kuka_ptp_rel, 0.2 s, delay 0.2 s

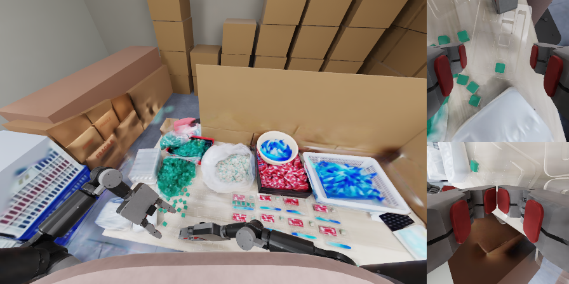R joints -91 112 -146 45 35 -21 -152, 242 160 23, 7 78 -62, -6 -62 -79, 11. L joints -100 -86 115 -87 -33 93 88, 295 241 55, -16 -41 -90, -90 43 -4, 106. Torso joints 206. Base. Camera 79 -1 901, 69 -1 -73, -1 -100 1

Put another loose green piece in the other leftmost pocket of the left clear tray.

R: GRIP(10.7)
L: PTP_REL {A1 4.33, A2 -0.97, A3 0.17, A4 -6.56, A5 4.27, A6 0.69, A7 -4.53}
SET_base({forward 0.0, left 0.0, turn_left 0.06})
